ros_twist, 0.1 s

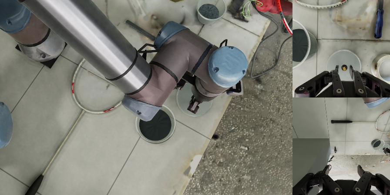R 374 -266 418, 46 1 -89, 1 100 2, 88. L 545 283 20, 1 0 -100, 0 100 0, 36. Camera 484 62 776, -10 18 -98, 87 50 0

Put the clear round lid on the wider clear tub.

right_twist: {linear: {x: 0.000, y: 0.000, z: 0.000}, angular: {x: 0.00, y: 0.00, z: 0.00}}
right_gripper: {position: 0.088}
left_twist: {linear: {x: 0.000, y: 0.000, z: 0.000}, angular: {x: 0.00, y: 0.00, z: 0.00}}
left_gripper: {position: 0.000}
